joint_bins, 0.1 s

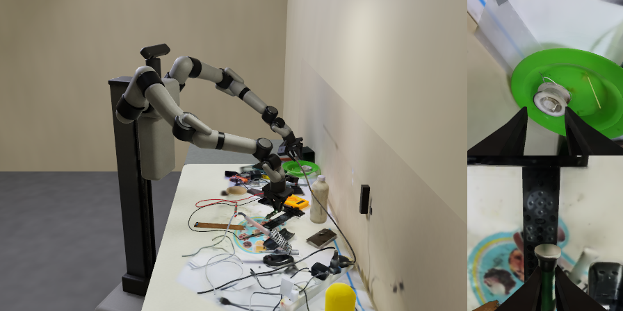R joints -52 16 -53 -59 -6 45 -64, 560 -119 67, 0 15 -99, 94 -34 -5, 11. L joints -53 59 -67 -82 -23 9 -40, 515 383 89, 39 14 -91, -91 23 -35, 34. Camera 938 -1578 827, -34 88 -34, 93 36 0

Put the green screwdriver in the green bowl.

126 126 127 122 136 140 122 0 126 134 119 107 129 142 140 102
